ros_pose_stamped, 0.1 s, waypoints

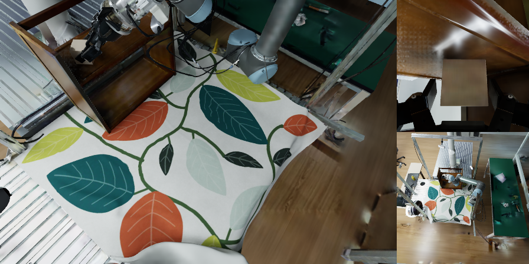R 558 -261 300, 49 -60 -63, 77 64 0, 71. Camera 774 312 756, -41 -26 -87, -61 79 5
pose: {position: {x: 0.5578, y: -0.2607, z: 0.3004}, orientation: {x: 0.385, y: 0.818, z: -0.182, w: 0.387}}
gripper: {position: 0.0711}

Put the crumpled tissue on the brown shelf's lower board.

pose: {position: {x: 0.5463, y: -0.2468, z: 0.3223}, orientation: {x: 0.385, y: 0.818, z: -0.181, w: 0.388}}
gripper: {position: 0.0748}
